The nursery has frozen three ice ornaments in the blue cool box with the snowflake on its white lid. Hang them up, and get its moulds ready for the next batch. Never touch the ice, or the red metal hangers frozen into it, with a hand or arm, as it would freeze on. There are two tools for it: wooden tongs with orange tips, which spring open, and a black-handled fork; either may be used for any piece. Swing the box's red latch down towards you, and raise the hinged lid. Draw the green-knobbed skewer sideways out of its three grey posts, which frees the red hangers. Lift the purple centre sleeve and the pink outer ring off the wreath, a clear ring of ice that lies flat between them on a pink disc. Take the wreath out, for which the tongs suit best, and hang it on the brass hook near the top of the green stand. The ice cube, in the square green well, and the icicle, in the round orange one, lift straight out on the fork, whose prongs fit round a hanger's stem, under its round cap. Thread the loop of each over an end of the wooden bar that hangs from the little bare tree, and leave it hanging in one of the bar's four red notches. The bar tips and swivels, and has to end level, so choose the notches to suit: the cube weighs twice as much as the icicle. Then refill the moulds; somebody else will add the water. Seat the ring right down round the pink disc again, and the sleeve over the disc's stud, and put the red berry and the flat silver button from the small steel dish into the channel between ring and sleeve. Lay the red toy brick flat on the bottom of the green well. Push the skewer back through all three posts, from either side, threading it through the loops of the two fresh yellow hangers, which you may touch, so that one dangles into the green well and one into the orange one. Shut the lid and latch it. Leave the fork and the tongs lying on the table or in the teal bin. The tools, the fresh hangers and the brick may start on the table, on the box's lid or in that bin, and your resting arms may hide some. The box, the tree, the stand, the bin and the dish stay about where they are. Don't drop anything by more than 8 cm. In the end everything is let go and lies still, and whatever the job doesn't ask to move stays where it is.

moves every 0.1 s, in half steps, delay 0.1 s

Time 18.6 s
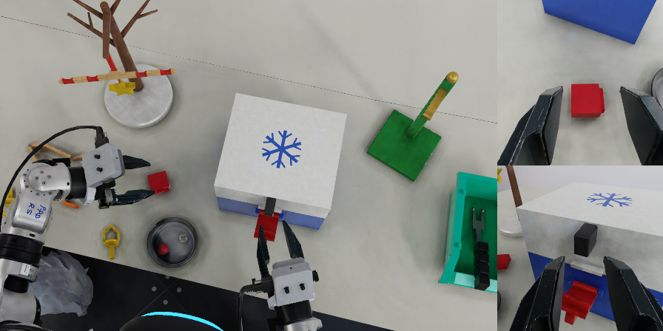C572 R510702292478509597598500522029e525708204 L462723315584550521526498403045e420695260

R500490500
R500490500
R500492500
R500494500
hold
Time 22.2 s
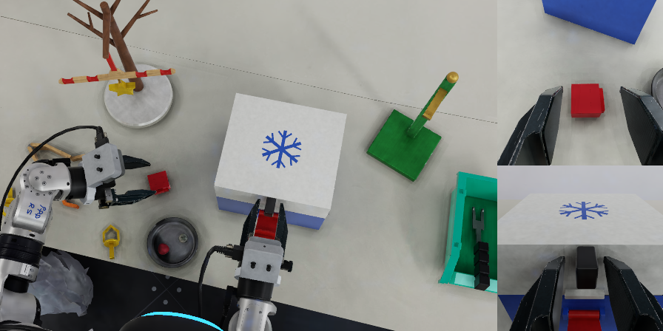C572 R509702299518506598598502482029e524713218 L462723315584550521526498403045e420695260

R502502502499502496494
R502502502499502496494
R502500502501502496487
R502500500500500498487
R502500500500500498489
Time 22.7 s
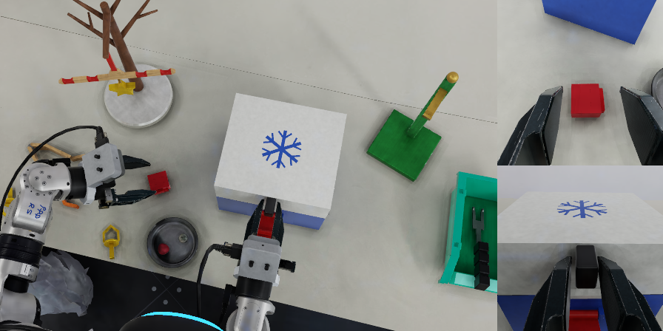C572 R509702299519506598598500481016e523713219 L462723315584550521526498403045e420695260

R500498500500500500492
R500498500500500500495
R500500500500500500495
R503476507510500498504
R505454515518500497500
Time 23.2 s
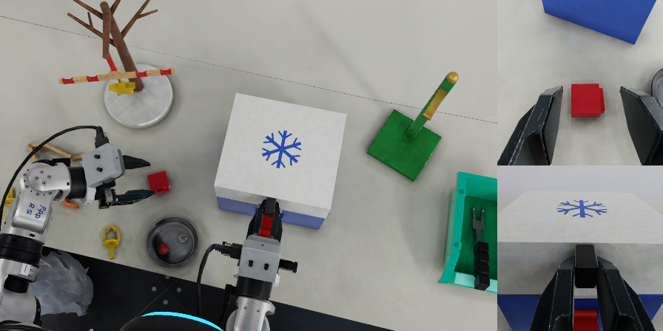C572 R509702299519507598598499481014e524713220 L462723315584550521526498403045e420695260

R509418537527500495500
R512394553535500493500
R518394572527500495500
R520404582520500496500
R520430582506500501500
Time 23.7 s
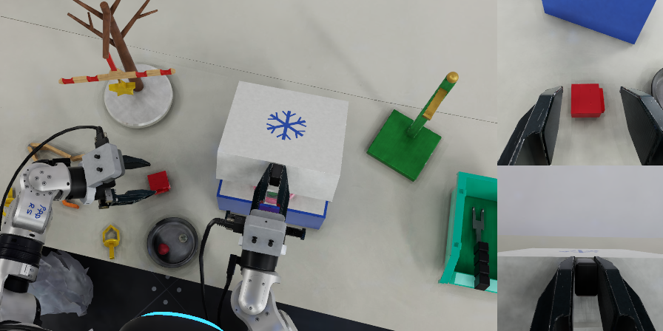C572 R512681312519485597598499480014e523712235 L462723315584550521526498403045e420695260

R521454577496500503500
R521466575491500504500
R516482552490500502500
R517492556482500503500
R519492566474502505500
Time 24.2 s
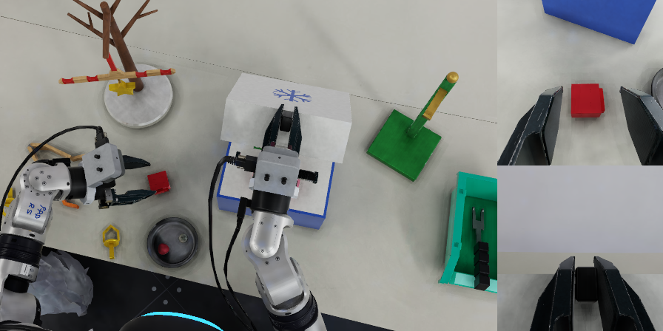C572 R514672326519488598598500481014e520705253 L462723315584550521526498403045e420695260

R523494579469502506500
R524504581463500509500
R521510577463500509500
R518514560467500508500
R516518550471500508500
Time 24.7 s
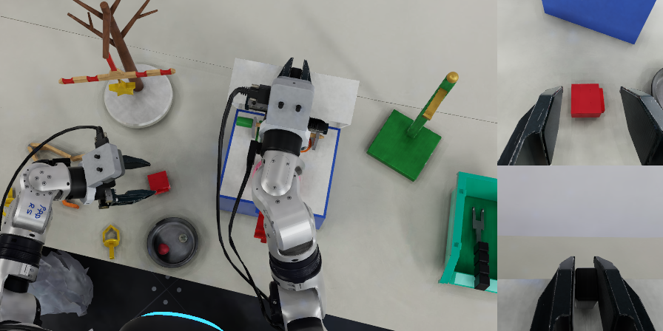C572 R518670341519509598598500481014e518694266 L462723315584550521526498403045e420695260

R516520542474500505500
R515520538476502505500
R514520532480502504500
R512518522484502503500
R512518518486502503500
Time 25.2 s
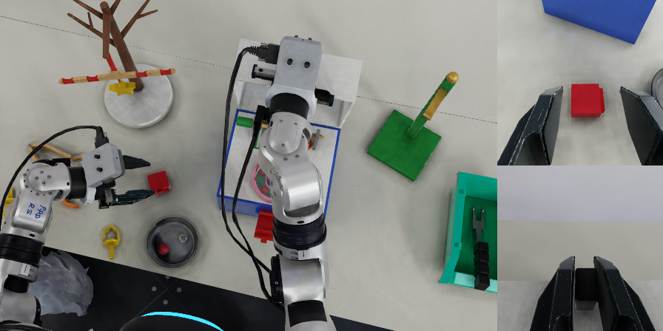C572 R519671349519524595598500481014e518684271 L462723315584550521526498403045e420695260

R511518516488502502500
R511518516488500502500
R511518516488500502500
R511518516486502503500
R511516512488502502500
